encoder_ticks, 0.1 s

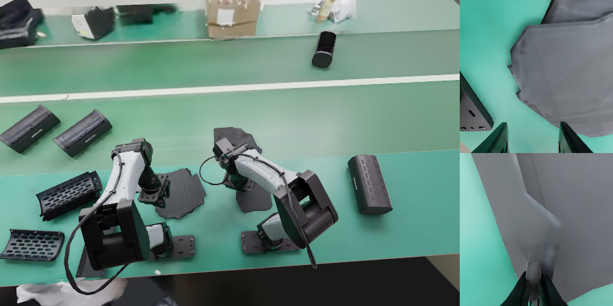R joints 31 77 44 -57 7 53, 183 -92 55, 8 -9 -99, -38 -92 6, 9. L joints 8 72 47 -77 8 -68, 137 175 86, -19 -17 -97, 96 -23 -14, 37. Camera -155 -34 854, 52 -3 -85, -6 -100 0
2400,2919,2552,1402,2124,2649,9,2136,2863,2584,1167,2138,1270,37

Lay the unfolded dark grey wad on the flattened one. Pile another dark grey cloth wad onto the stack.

2400,2919,2552,1402,2124,2649,0,2269,2844,2632,1082,2077,1429,38
